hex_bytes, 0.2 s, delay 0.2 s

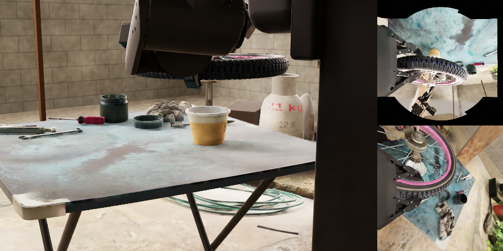R 83 102 1492, -58 81 -10, 20 26 94, 55. L 19 103 1170, 19 51 84, 11 -86 49, 48. Camera 296, 0 19 98, 100 0 0

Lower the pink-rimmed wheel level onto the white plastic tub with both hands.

7808508C6800800800DE6800730889800800800F67
